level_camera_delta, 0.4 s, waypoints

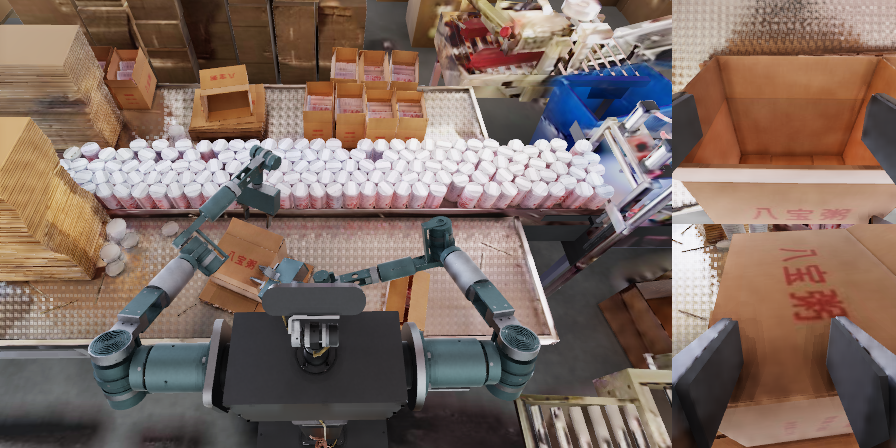R -225 1148 539, -79 42 44, 48 0 87, 40. L -252 1144 749, -10 97 -23, 92 0 -39, 80. Camera 1314, 2 84 54, 100 -2 0

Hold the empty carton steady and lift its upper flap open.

R501502499498501500500 L499506500500500500499
